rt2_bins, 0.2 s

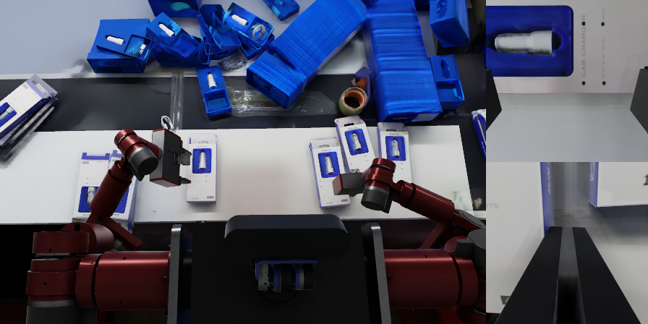R 272 -277 29, 0 5 -100, 8 -100 -5, 0. L 341 239 77, 0 -40 -92, -100 0 0, 78. Camera -16 48 1285, 29 1 -96, -1 -100 -1

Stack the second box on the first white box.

0 132 131 128 128 126 127 255 128 123 128 128 128 128 0
